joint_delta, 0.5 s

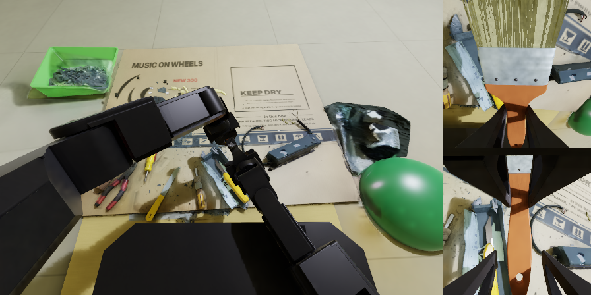R joints 0 -1 27 -84 16 -3 41, 513 -32 170, 71 13 -69, 42 -87 26, 53. L joints 50 -8 -74 62 114 60 -35, 575 3 186, 0 -29 -96, 41 -87 27, 22. Torso joints 327. Base. Camera 218 25 757, 50 0 -86, 0 -100 -1

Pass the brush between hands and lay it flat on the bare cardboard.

R500498500500500500495460 L500500500500500500500489 B500500500
